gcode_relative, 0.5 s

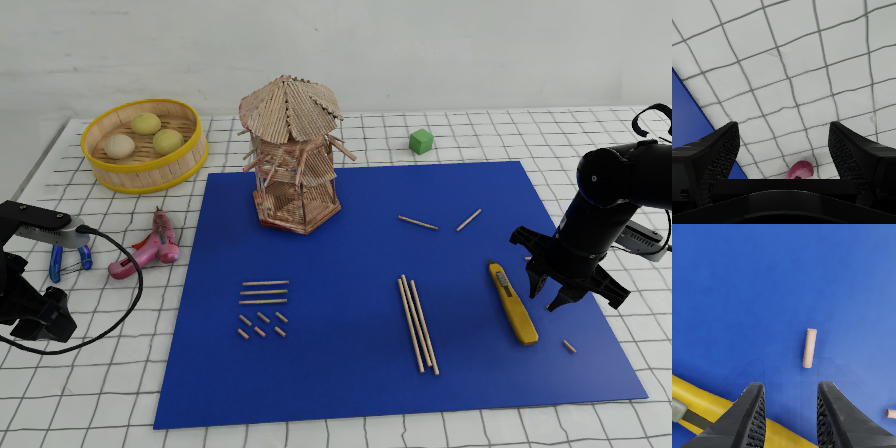R 327 -241 38, -2 -2 -100, -77 -64 3, 21. L 269 396 107, 11 -5 -99, 31 95 -2, 70. Camera 27 60 535, 66 -2 -75, -3 -100 0

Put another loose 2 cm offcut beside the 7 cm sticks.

T1 G91 G1 X1.1 Y-12.7 Z-0.7 A0.1 B0.3 C-3.5 S22.0
T2 G91 G1 X0.0 Y0.0 Z0.0 A0.0 B0.0 C0.0 S69.6
